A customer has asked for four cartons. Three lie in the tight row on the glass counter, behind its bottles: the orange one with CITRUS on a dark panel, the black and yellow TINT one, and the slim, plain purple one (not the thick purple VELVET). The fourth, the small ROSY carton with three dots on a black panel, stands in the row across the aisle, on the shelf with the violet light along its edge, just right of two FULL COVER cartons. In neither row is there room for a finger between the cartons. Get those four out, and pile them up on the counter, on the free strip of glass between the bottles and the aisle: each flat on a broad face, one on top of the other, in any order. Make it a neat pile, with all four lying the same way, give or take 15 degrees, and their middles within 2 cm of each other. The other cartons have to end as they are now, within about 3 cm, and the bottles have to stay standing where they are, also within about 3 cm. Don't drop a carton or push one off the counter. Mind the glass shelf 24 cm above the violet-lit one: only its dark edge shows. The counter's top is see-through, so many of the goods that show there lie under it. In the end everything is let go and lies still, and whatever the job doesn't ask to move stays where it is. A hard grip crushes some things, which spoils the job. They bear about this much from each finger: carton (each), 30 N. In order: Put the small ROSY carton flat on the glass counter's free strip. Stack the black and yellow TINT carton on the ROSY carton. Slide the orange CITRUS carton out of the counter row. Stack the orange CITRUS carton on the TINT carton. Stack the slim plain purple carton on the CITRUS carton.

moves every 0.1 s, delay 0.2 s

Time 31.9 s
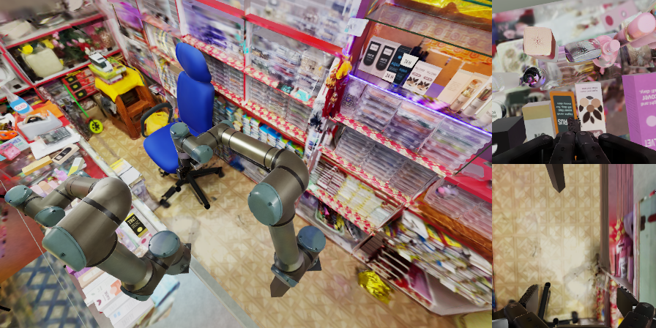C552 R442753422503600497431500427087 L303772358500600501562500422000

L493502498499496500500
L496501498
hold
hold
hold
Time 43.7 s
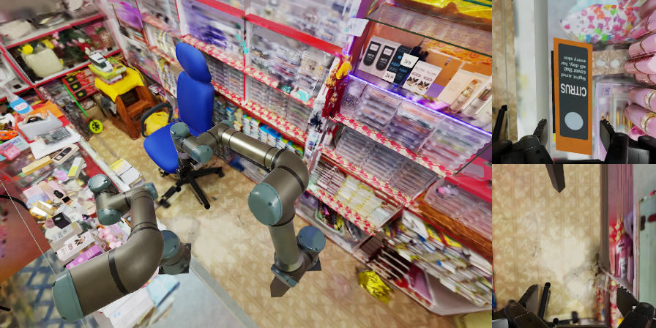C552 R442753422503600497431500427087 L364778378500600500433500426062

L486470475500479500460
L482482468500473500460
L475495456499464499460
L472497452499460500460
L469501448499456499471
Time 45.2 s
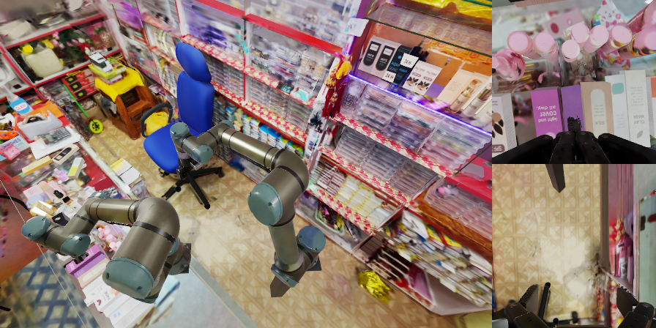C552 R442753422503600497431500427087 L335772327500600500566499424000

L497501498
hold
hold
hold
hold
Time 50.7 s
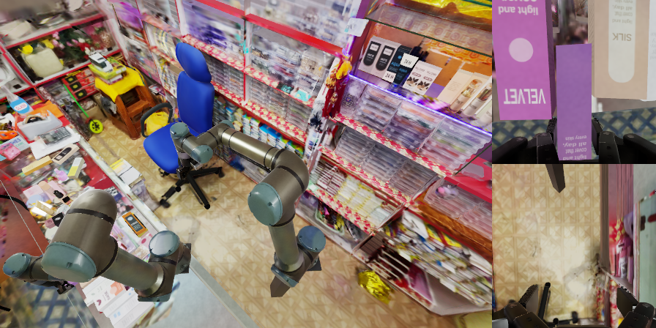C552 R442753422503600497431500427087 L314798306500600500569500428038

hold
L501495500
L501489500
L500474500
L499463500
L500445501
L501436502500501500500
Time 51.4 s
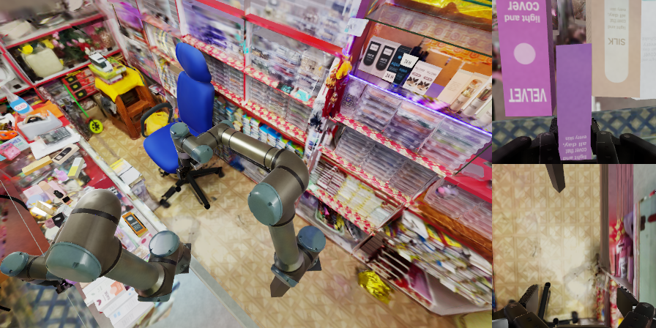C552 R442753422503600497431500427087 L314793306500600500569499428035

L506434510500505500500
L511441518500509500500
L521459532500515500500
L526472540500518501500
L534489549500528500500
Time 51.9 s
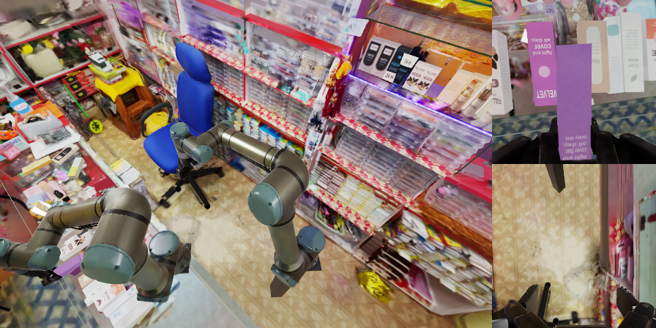C552 R442753422503600497431500427087 L317767310500600500564499423035

L536495552500535500500
L537500553500543500500
L536500553500545500500
L537500552500547500500
L537500552500547499500
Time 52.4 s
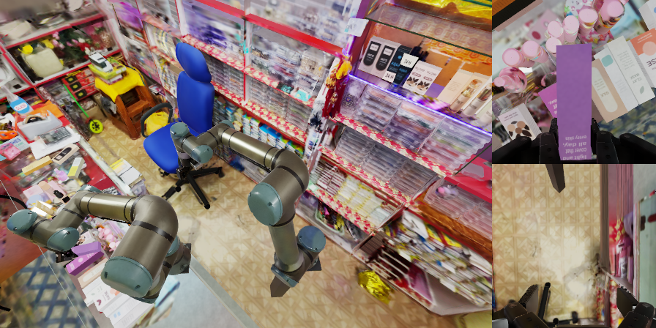C552 R442753422503600497431500427087 L331762332499600500519500402035

L534500548500544500500
L531500544500541500500
L525500535500533500500
L521500529500527500500
L514501519500517499500
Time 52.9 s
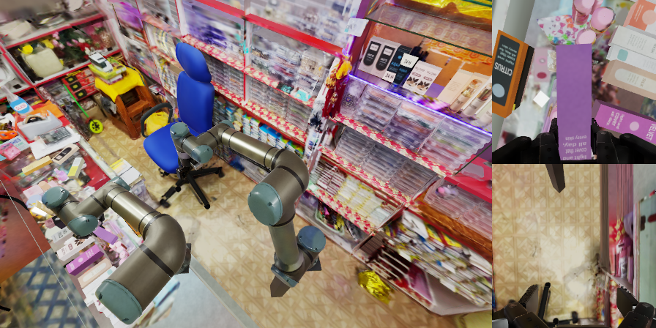C552 R442753422503600497431500427087 L346762354499600500452500412035

L510501513500512500500
L505500505499505499500
L503500502
hold
hold
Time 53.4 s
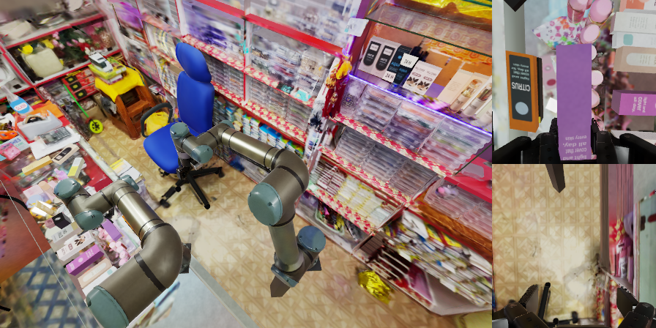C552 R442753422503600497431500427087 L351762361499600500434500425035

hold
L503500503
L506500507
L515500516
L522500522
L529505529
L530509531
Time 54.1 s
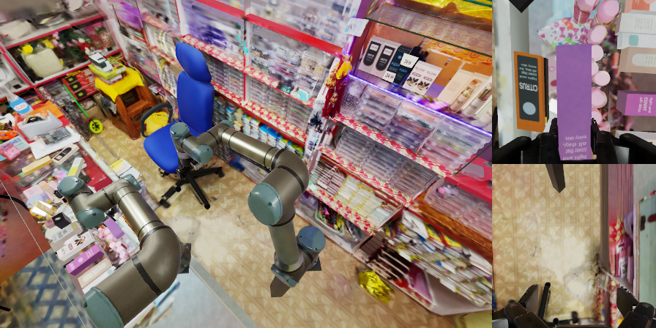C552 R442753422503600497431500427087 L354762365500600500434500425035

L525522525
L517529520
L508533509
L504529505
L500521501
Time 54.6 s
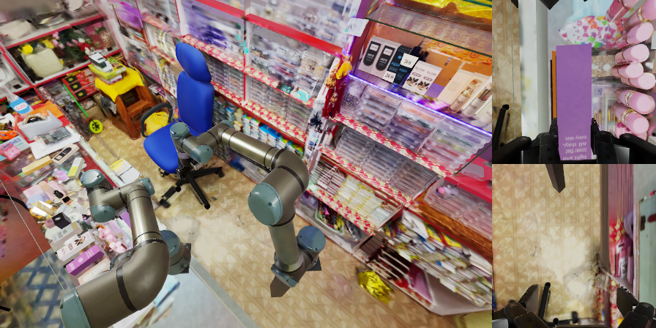C552 R442753422503600497431500427087 L365770376500600500434500425035

L500516501
L500507501
L500503500
hold
hold
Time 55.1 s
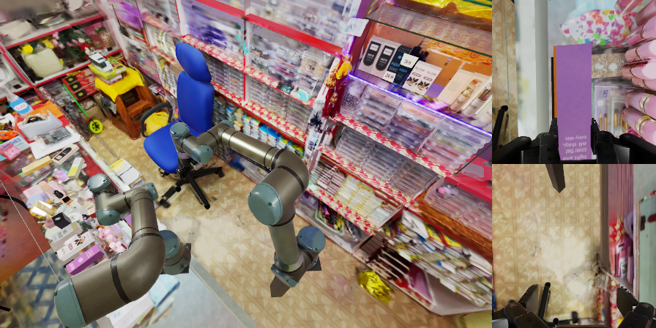C552 R442753422503600497431500427087 L365778376500600500434500425035

hold
L500500500500499500518
L500500500500499500518
L500495500500499500518
L500491500500500500505
L500478500500500500534
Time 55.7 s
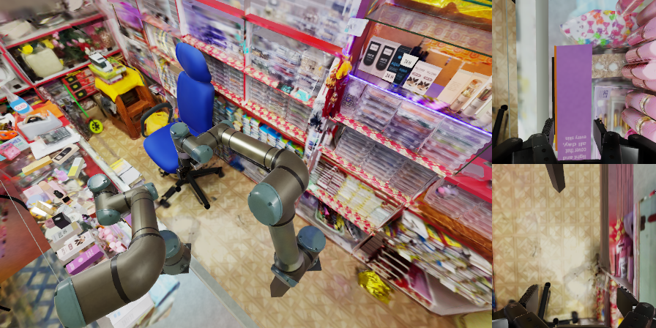C552 R442753422503600497431500427087 L365778376500600500434500425050

L500470500500500500534
L500456500500500500534
L500451500500500500524
L500451500500500500511
L500458500
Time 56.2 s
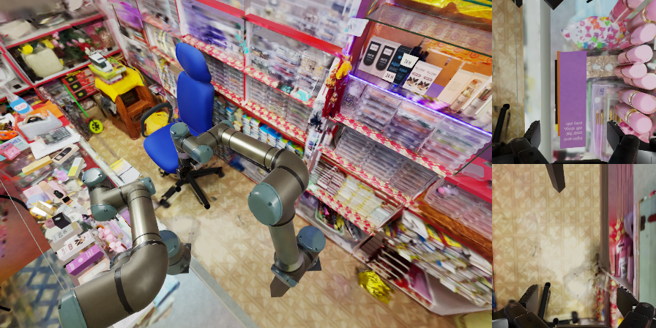C552 R442753422503600497431500427087 L365765376500600500434500425082

L500472499
L500481499
L500493499
L500496500
hold
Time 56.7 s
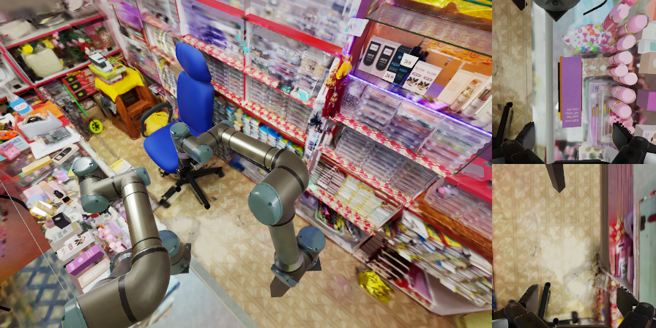C552 R442753422503600497431500427087 L365751376500600500434500425087

hold
hold
hold
hold
hold
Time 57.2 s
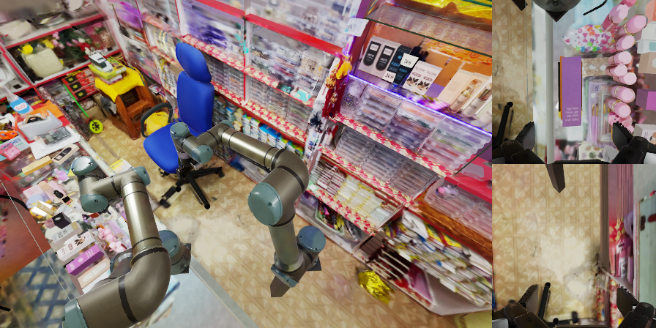C552 R442753422503600497431500427087 L365750377500600500434500425087

hold
hold
hold
hold
hold
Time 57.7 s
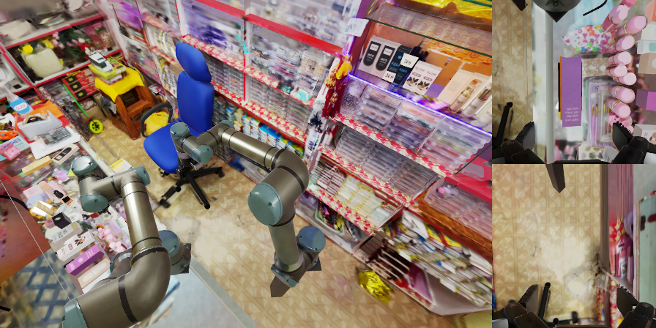C552 R442753422503600497431500427087 L365750376500600500434500425087

hold
hold
hold
hold
hold
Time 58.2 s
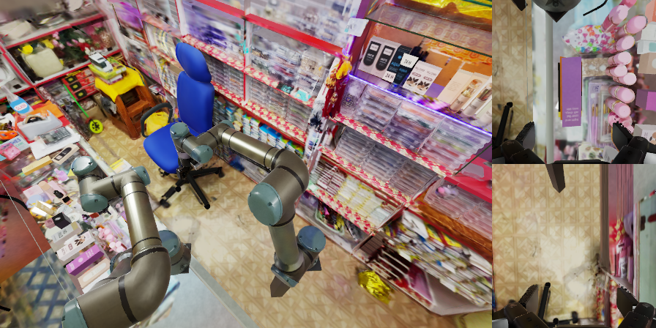C552 R442753422503600497431500427087 L365750376500600500434500425087

done
